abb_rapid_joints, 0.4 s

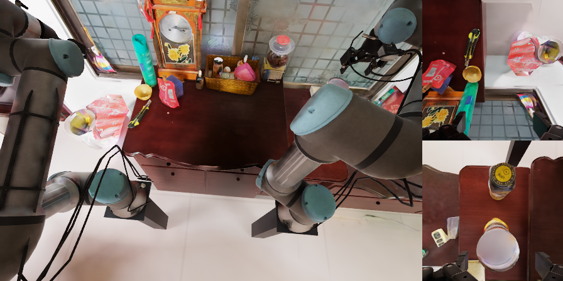R joints 57 -92 91 -90 -90 -33, 475 -498 335, 1 0 -100, 0 100 0, 87. L joints 94 -121 110 -108 -92 4, 368 498 427, 49 0 -87, 0 100 0, 87. Camera -184 7 957, 46 2 -89, 8 -100 2
T_ROB_R: MoveAbsJ [57.3,-91.7,91.3,-89.9,-89.9,-32.8], vmax, fine, tool0;
T_ROB_R: g_MoveTo 87.0;
T_ROB_L: MoveAbsJ [94.3,-121.4,110.2,-107.5,-92.2,3.6], vmax, fine, tool0;
T_ROB_L: g_MoveTo 87.2;

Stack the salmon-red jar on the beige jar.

T_ROB_R: MoveAbsJ [57.3,-91.6,86.9,-85.4,-90.0,-32.8], vmax, fine, tool0;
T_ROB_R: g_MoveTo 87.6;
T_ROB_L: g_MoveTo 87.6;
